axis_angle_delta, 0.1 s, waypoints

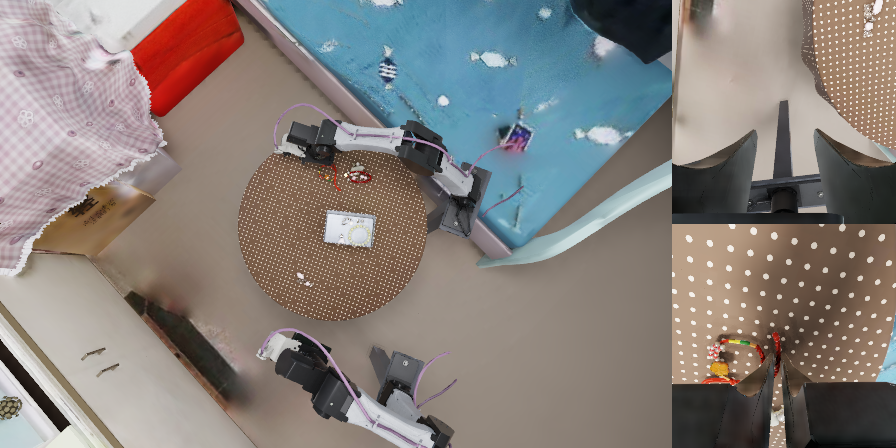R 447 -260 21, 21 8 -97, 27 -96 -2, 6. L 280 270 222, 46 -7 -89, -13 -99 1, 49. Camera 272 69 1405, 5 -11 -99, -93 -36 -1

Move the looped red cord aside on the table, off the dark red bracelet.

right position: 0.0 0.0 1.0; rotation: -0.41 0.72 0.56 0.3; gripper: 1.1
left position: 0.0 -0.1 0.0; rotation: -0.61 -0.42 -0.68 0.4; gripper: 5.0
